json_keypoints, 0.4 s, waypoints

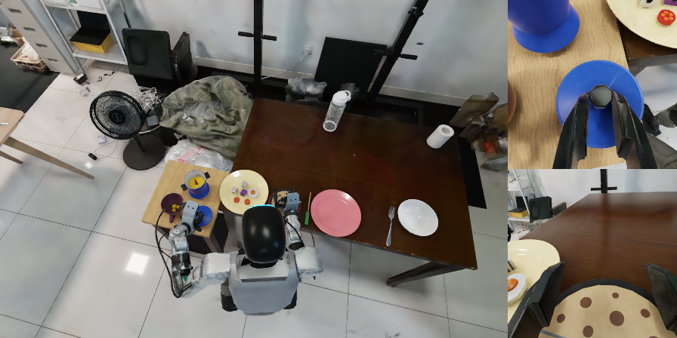R 355 -134 65, 99 7 -7, 7 -99 -12, 79. L 267 243 55, 69 -39 -61, -46 -89 4, 20. Camera -149 32 1163, 49 -3 -87, -6 -100 0
{"right": {"points": [235.9, -142.7, 73.3, 352.0, -84.7, 70.7, 358.5, -183.0, 59.0]}, "left": {"points": [183.4, 289.8, 128.0, 257.5, 225.8, 55.9, 275.7, 261.0, 54.3]}}

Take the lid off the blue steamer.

{"left": {"points": [182.5, 292.3, 110.7, 251.7, 219.7, 37.8, 280.6, 274.7, 36.9]}}
